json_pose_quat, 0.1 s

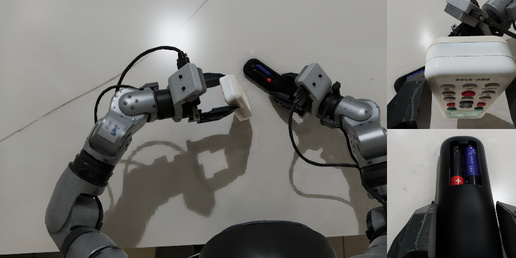R 357 -122 15, 56 66 -50, 76 -65 -1, 42. L 307 -3 125, 18 -96 -21, -98 -20 7, 50. Camera 107 67 733, 22 -1 -97, -4 -100 0
{"right": {"position": [0.357, -0.122, 0.015], "rotation": [0.214, -0.785, -0.362, -0.454], "gripper": 0.042}, "left": {"position": [0.307, -0.003, 0.125], "rotation": [0.418, 0.617, -0.474, 0.469], "gripper": 0.050}}

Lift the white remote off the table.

{"right": {"position": [0.358, -0.116, 0.013], "rotation": [0.217, -0.780, -0.368, -0.458], "gripper": 0.000}, "left": {"position": [0.302, 0.008, 0.140], "rotation": [0.590, 0.605, -0.325, 0.424], "gripper": 0.009}}
